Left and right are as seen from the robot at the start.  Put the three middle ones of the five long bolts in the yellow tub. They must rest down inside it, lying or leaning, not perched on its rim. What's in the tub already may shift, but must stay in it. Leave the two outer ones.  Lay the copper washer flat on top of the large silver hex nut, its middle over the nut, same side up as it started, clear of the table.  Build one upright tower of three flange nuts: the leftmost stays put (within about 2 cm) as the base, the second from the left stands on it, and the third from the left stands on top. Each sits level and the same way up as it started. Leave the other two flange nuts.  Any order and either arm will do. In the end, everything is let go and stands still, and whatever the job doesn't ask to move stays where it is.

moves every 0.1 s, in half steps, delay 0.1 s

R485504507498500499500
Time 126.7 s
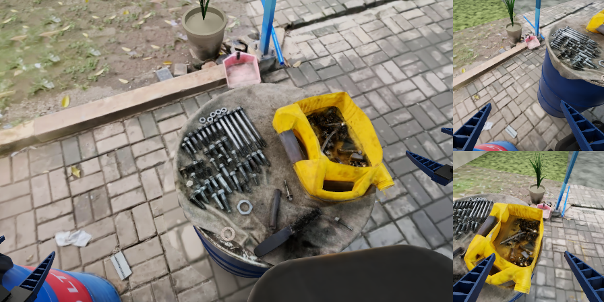C563 R605627321460556572586496551101e628623218 L407631268520558579597501474101e421623167

R469506514494500498500
R433510531489500494490e531448524
R407516545486500491490e542426548
R390530545481496489485
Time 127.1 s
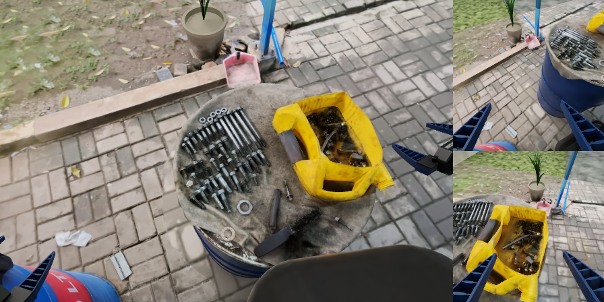C563 R596628326463561570587498549095e631618224 L407631268520558579597501474101e421623167

R381526550483496489490
R378520553483496487486
R378520553483496487490
R386516556483498487485
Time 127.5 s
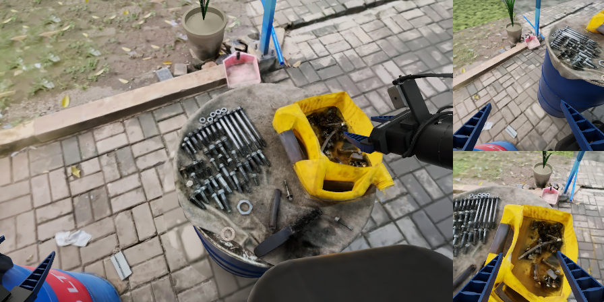C563 R570636337467574559587499549075e632601249 L407631268520558579597501474101e421623167

R379514562483498489490e411502661
R363516565483498489486e384520660
R355520564484498490491e366514644
R365532553488496493489
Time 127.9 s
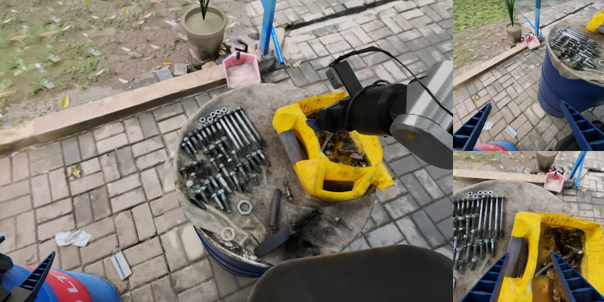C563 R551641347473583550588499548059e619600273 L407631268520558579597501474101e421623167

R385552545488498493493
R395574536489498496493
R403584530492500497500e407510538
R421594522494500498500e425514524
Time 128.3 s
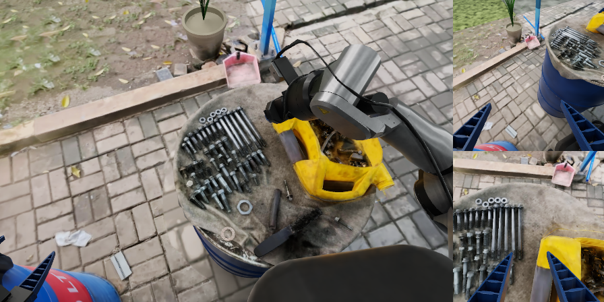C563 R528653356476587543587500548049e595604288 L407631268520558579597501474101e421623167

R438592518
R459572508
R472552500
R489524502
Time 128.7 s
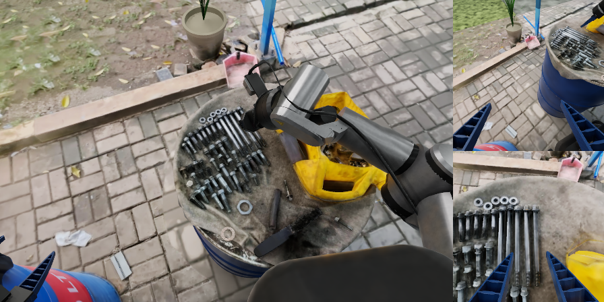C563 R517669359477588542587500549048e584608291 L407631268520558579597501474101e421623167

R496510499
hold
hold
R498520506498498499475
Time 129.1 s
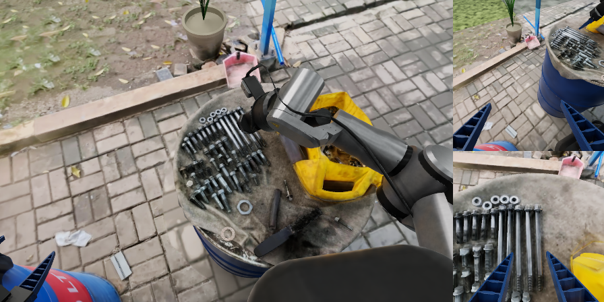C563 R516671360477588541587500549048e582610291 L407631268520558579597501474101e421623167

R494538511498496499475
R491548512498498499478
R491548514500498500490
R491538512500500500495
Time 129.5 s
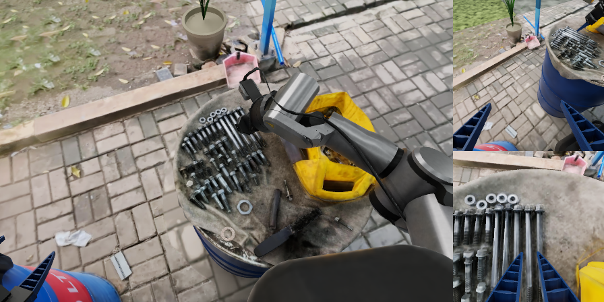C563 R515679363476588541586500551016e579612290 L407631268520558579597501474101e421623167

R495528509
R497514503500500500485
R500504500500500500485
R500500500500500500491
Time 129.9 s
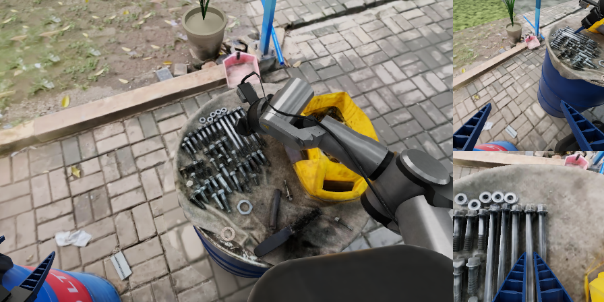C563 R514682364476588541586500550010e576613290 L407631268520558579597501474101e421623167

R500502500500500500491
R500500500500500500491
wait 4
R498482499
R498464499
R501422503
R503390503
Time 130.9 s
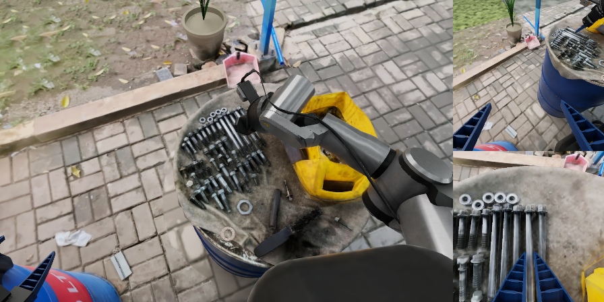C563 R514678363477589540586500550010e577611291 L407631268520558579597501474101e421623167

R531378503502504501491
R557380495502508501491
R597420491504514501491
R617454483504514501491
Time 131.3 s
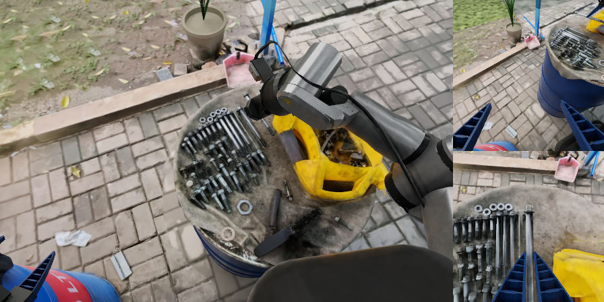C563 R525654362478588542589500546010e589602290 L407631268520558579597501474101e421623167

R637492476499516497491
R636498478500518500491e605474451
R635504475500518500491e600468443
R639506475501518498491
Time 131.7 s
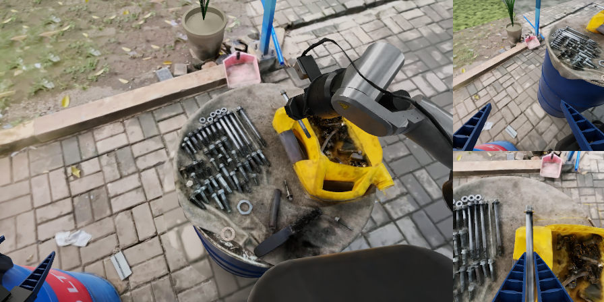C563 R549653357483588544593501536010e607598283 L407631268520558579597501474101e421623167

R617540477500516500491
R601568482500514500491
R559588484498508499491
R526588493
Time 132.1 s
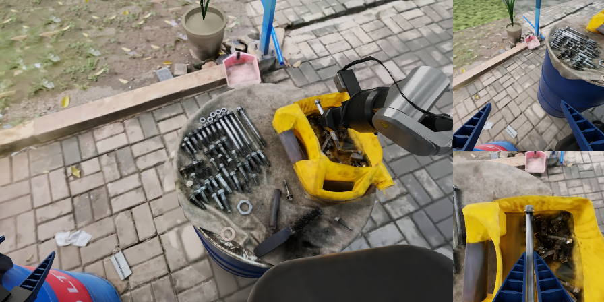C563 R571662354487588546596500527010e620597273 L407631268520558579597501474101e421623167

R504570495
R501552496
R500524500500502500514
R499508497498502499506
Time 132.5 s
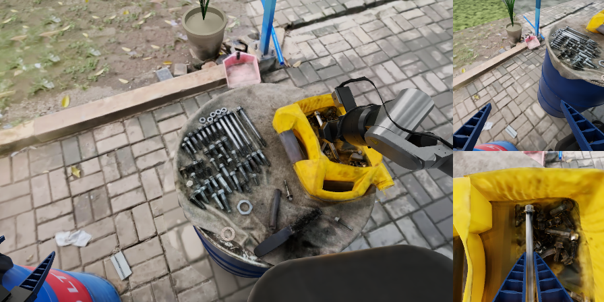C563 R573674353488588546597500526011e621602271 L407631268520558579597501474101e421623167

hold
hold
hold
hold
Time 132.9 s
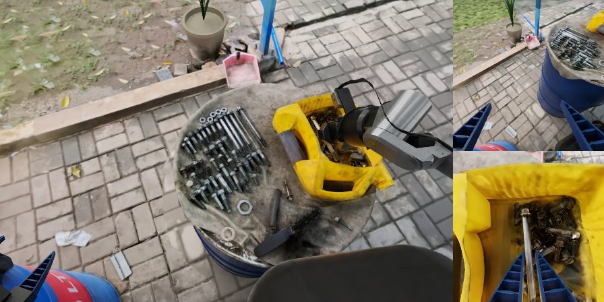C563 R573675353488588545597500525016e620602271 L407631268520558579597501474101e421623167

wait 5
R500482500
R500462500
R487422506502498501500
R472396507503496499500
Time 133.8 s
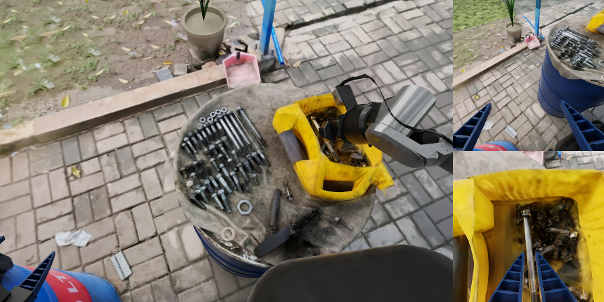C563 R572670352488589544597500525016e620600272 L407631268520558579597501474101e421623167

R425410513504490500500
R384442513504486501500
R361474508501482503500
R360488510502482501500
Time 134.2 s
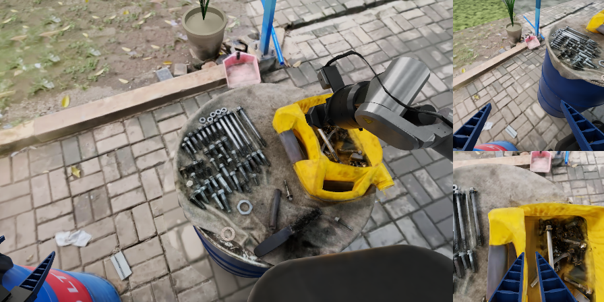C563 R556656354485589544595500532016e612598280 L407631268520558579597501474101e421623167

R361496508502484501500
R359496508502484501500
R366520510500484500500
R374542513500484500500
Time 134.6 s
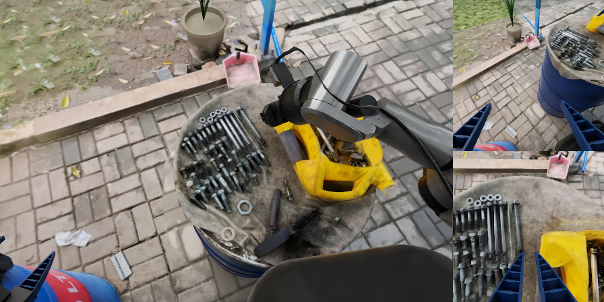C563 R528656356480588542591500542016e594601289 L407631268520558579597501474101e421623167

R412578512500490500500e425524513
R444600513e444536501
R482588508
R494566500
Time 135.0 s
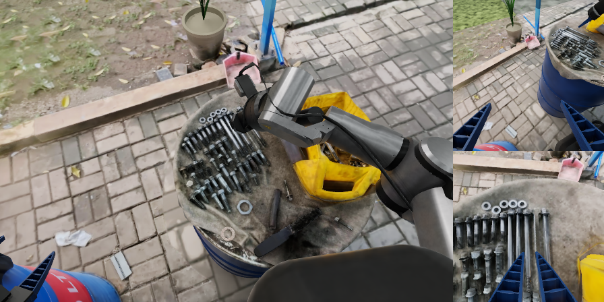C563 R511671358477588542588500548016e580606292 L407631268520558579597501474101e421623167

R503532503
R503514499
hold
hold
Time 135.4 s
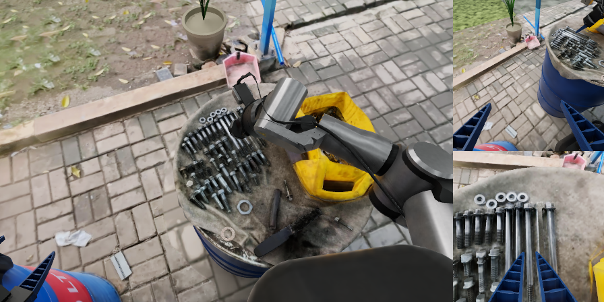C563 R511677359478588541588500548016e577609292 L407631268520558579597501474101e421623167

R498510506
R495520509
R495524509
R497522508
R498516506
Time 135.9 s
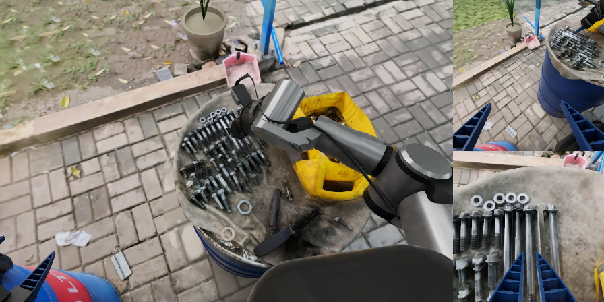C563 R510680360478588541588500548016e575610291 L407631268520558579597501474101e421623167

R498516506
R499510504500500500485
R502506501500500500485
R501502498500500500492
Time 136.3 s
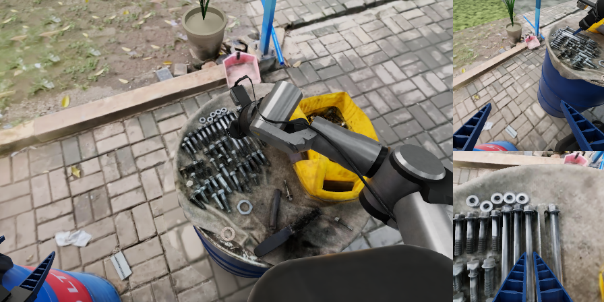C563 R509682361478588541588500548010e574611291 L407631268520558579597501474101e421623167

R501502498500500500492
R503502499500500500492
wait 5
R502486501
R502468501
R499428502
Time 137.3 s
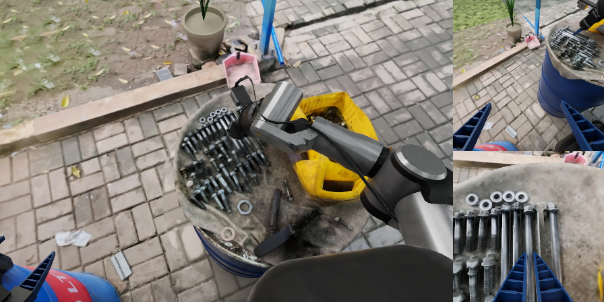C563 R510681361478589541588500548010e575610291 L407631268520558579597501474101e421623167

R496394505
R519378505504502501492
R544380501504504501492
R584414497502508501492
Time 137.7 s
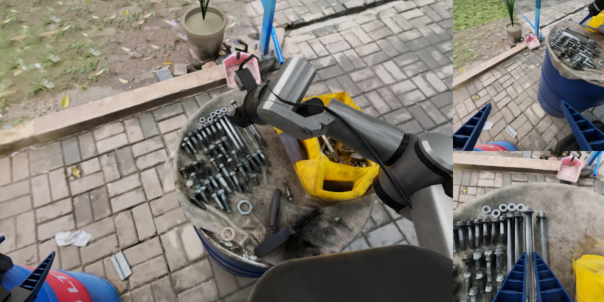C563 R514663360479589541589500546010e580603293 L407631268520558579597501474101e421623167

R608444495502510501492
R628478489500512500492
R628494488500514500492
R628502488500514500492
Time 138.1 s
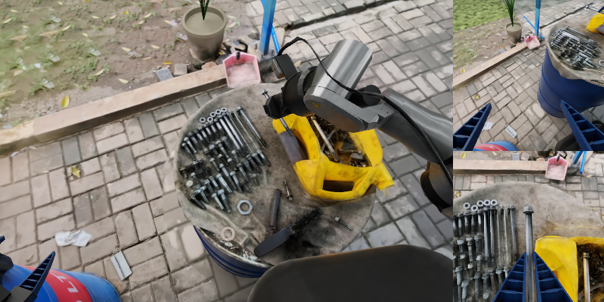C563 R536653359482589543592499540010e598597288 L407631268520558579597501474101e421623167

R626500487501514503492
R628502488502512501492e583472443
R630504488500512500492e573470442
R610538490498512499492
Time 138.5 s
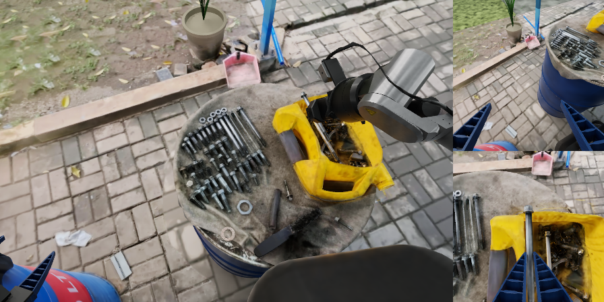C563 R562654356485588545595500531010e615594278 L407631268520558579597501474101e421623167

R591568491500510500492
R550584491
R524582494
R499564497
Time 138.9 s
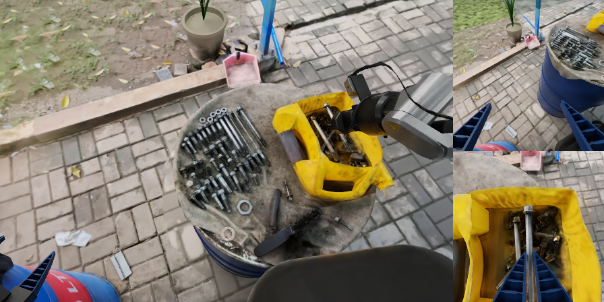C563 R578667355488588546597500526010e623595271 L407631268520558579597501474101e421623167

R499546497
R497520501500500500514
R497506501500500500507
R497498503
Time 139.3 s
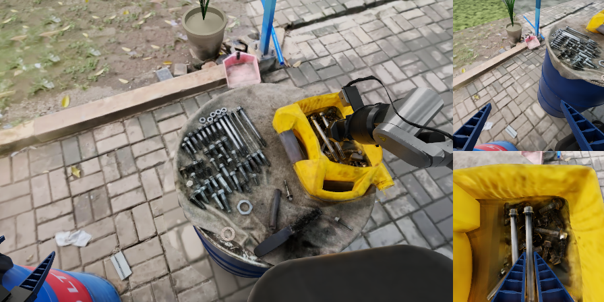C563 R578675354488588545597500526015e622599270 L407631268520558579597501474101e421623167

R497498503
R497498503
R495498502
R497498501
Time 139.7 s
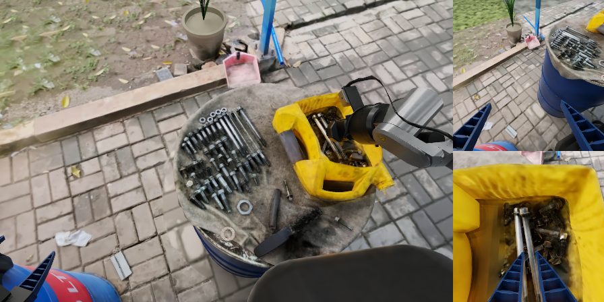C563 R578675354488588545597500526017e622599271 L407631268520558579597501474101e421623167

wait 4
R497480501
R497464501
R488426504
R476402502
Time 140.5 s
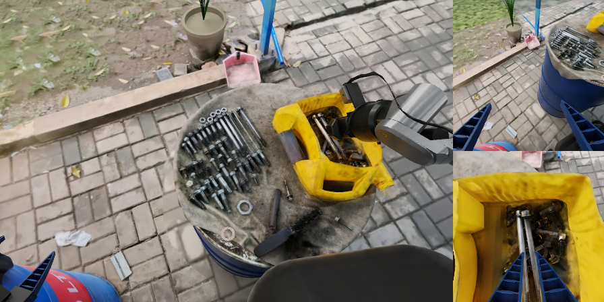C563 R577670354488589545597500526017e622597271 L407631268520558579597501474101e421623167

R430414506504494501500
R394442505502488501500
R367474502500486500500
R364486503502486501500
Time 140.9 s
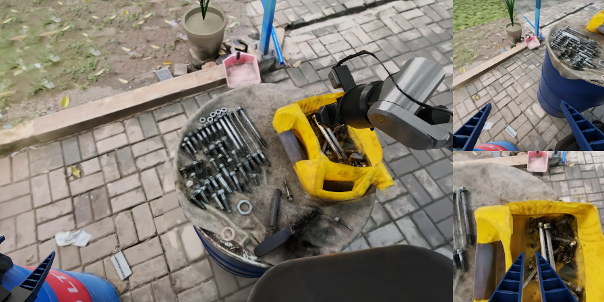C563 R562656354486589544595500530017e616594277 L407631268520558579597501474101e421623167

R361496500500486500500
R365496501500488500500
R363498501500486500500
R366500500500486500500
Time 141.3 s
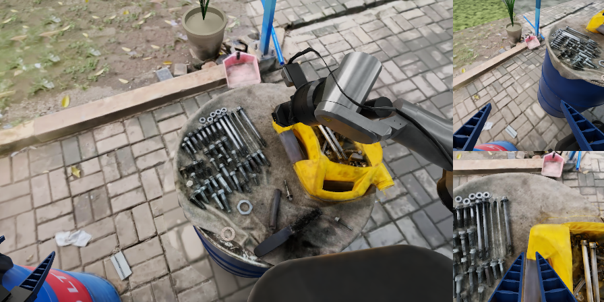C563 R535655355482588543592500538017e599598288 L407631268520558579597501474101e421623167

R375524503500488500500
R385550506500490500500
R421584507500494500500
R452598508
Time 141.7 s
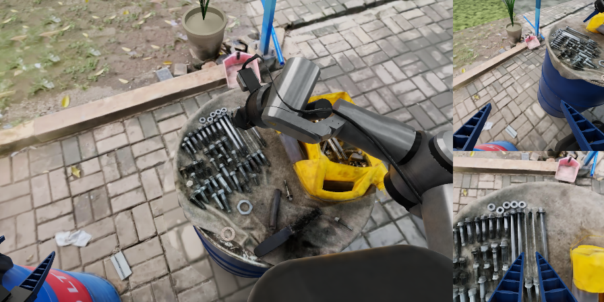C563 R508664356478588543589500546017e580603293 L407631268520558579597501474101e421623167

R486588503
R496562500
R501528503
R501512498
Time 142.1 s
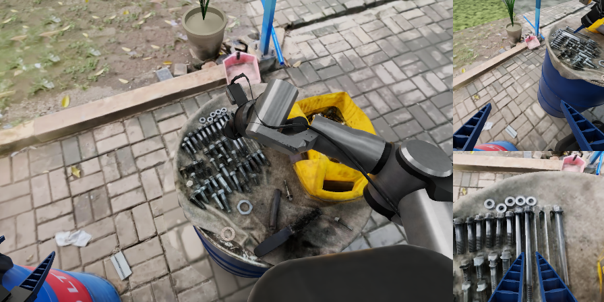C563 R506676357478588542589500546017e575608292 L407631268520558579597501474101e421623167

hold
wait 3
R499512502
R495520507
R495522507
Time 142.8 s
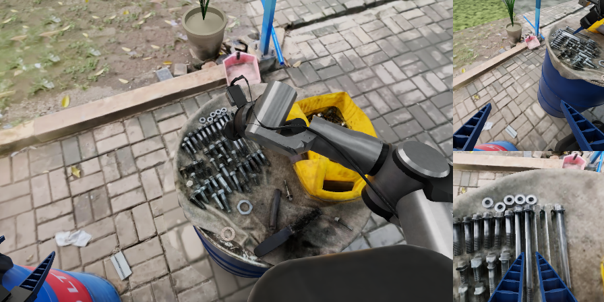C563 R506678358478588542589500546017e574609292 L407631268520558579597501474101e421623167

R497518508
R498516506
R498516506
R497510503498500499484
